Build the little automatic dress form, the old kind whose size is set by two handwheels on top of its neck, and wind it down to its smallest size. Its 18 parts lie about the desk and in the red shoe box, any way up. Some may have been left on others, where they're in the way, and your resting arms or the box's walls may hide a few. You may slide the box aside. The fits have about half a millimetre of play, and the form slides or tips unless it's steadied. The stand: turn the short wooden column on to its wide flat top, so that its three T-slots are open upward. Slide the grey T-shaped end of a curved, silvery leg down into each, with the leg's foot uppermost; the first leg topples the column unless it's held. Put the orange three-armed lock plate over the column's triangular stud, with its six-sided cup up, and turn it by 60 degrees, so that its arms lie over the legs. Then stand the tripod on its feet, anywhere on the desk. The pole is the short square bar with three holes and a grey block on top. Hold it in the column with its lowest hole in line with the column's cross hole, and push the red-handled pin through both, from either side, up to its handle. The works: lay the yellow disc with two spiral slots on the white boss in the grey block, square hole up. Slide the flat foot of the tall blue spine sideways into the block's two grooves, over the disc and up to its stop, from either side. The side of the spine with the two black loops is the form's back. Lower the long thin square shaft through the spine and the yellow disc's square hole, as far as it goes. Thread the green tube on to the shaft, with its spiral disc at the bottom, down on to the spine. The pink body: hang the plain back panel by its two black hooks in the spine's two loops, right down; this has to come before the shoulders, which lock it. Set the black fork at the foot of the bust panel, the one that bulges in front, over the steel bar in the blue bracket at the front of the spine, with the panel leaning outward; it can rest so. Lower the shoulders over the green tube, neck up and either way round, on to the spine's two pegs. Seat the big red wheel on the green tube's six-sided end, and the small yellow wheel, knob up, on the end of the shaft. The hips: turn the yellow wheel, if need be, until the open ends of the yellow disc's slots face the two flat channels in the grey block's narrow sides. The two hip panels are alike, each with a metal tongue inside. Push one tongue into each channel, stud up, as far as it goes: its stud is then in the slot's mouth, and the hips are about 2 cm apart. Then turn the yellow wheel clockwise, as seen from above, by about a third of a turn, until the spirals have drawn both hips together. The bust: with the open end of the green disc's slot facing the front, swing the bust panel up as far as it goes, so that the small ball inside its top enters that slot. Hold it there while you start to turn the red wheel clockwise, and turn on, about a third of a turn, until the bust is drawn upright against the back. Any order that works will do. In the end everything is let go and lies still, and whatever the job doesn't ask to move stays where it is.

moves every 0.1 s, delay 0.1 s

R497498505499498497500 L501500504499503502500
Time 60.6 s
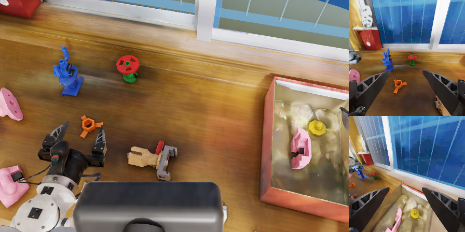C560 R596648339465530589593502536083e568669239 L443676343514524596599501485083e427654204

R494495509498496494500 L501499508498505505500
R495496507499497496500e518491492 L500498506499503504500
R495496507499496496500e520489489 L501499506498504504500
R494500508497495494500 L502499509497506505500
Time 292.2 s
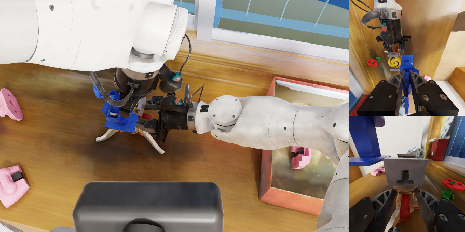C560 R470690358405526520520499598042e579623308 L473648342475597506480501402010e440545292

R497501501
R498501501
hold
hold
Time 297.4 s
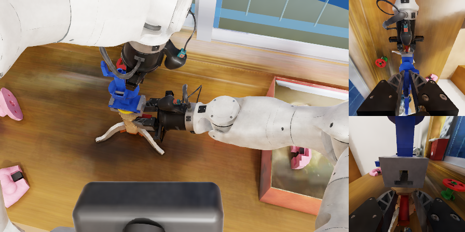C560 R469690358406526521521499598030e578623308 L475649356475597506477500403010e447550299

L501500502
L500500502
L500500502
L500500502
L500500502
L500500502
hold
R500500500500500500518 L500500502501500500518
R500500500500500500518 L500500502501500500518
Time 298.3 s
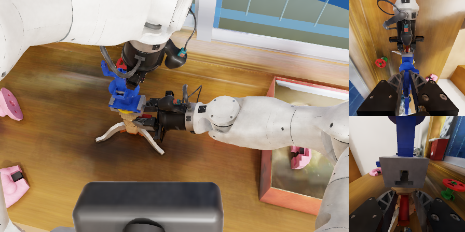C560 R469690358406526521521499598031e578623308 L476649357475597506477500403011e447550299

R500500500500500500515 L500500500500500500514
R500500501
R500500501
R500500501
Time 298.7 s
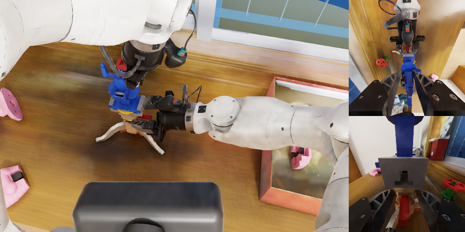C560 R469690358406526520521499598046e579623308 L476648357475597507477501403027e447550299

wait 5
R505499499
R511497498
R512497498
R512496498 L501497500
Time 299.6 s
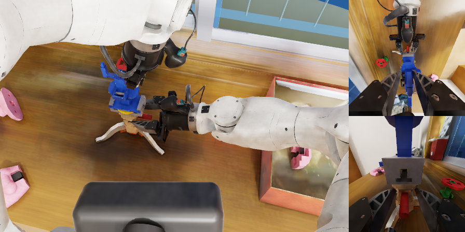C560 R472690358406526521521500598046e580623307 L476648357475597506477500403027e447550299

R513495496 L502494500
R515495497 L502493501
R514495497 L503493500
R514496497 L503492500
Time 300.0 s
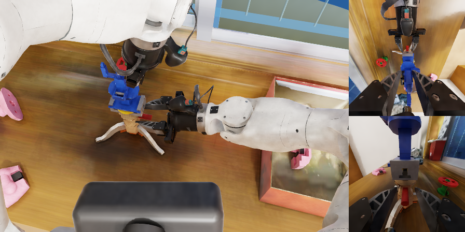C560 R477688357406526521521500598046e584621305 L476647357474597506477500403027e447550298

R512496497 L503493501
R511496496500501500536 L503493501
R511494494500502500536 L503491500
R512494493500502499522 L503489500
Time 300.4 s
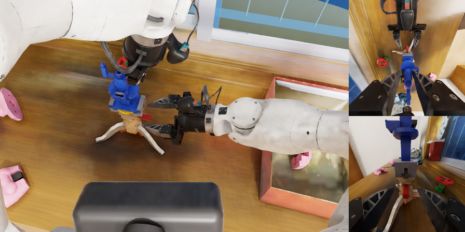C560 R481687355406526521522500598069e588619302 L477644356474597506477500403027e448549297

R512494493500501499505 L503489500
R512493494500502500500 L504489501
R513494494 L504489501
R512494493500502499500 L503490501
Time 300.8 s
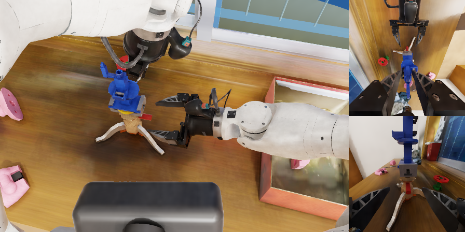C560 R486684352406526523524500597081e593616299 L478640356474597506477500403027e448548296

R511494495 L503491500
R510494494 L500493500500500500540
R512494494500501500500 L496494500500501500540
R512494493500502500500 L494494501501500500540
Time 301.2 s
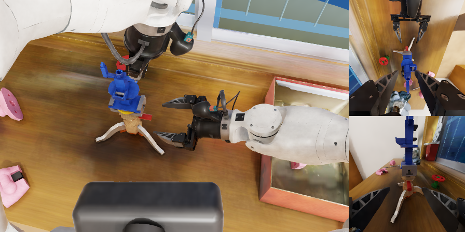C560 R490682350407527525526500597081e597614295 L478637356475597506477500403051e448547295

R512494493 L493495500501500500522
R512494493500502499500 L493495499500500500509
R512494493 L493495499e501495493
R512493493499502500500 L493495499e502495493
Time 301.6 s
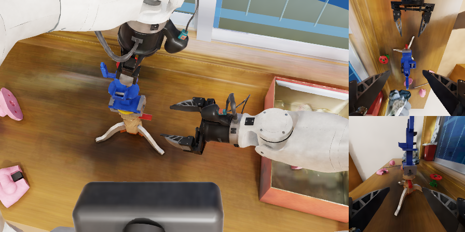C560 R495680347408527527528500596081e602612290 L475635355475597506477500403082e447545293

R511494494 L494496500
R510494494500502500500 L491499500
R511494494 L487502500
R512494493 L485503500501501501500
